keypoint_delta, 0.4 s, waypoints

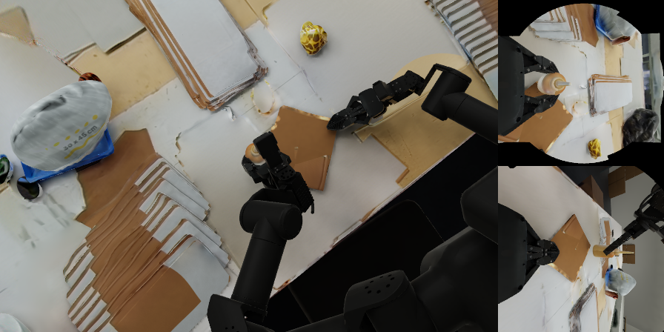R 234 1389 419, -80 48 -36, -42 -1 91, 0. L 20 1307 313, -34 77 54, 85 1 53, 52. Camera 1412, 0 98 21, 100 0 0

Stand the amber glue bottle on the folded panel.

R500501500501500499501500499 L585496526489496491552497543
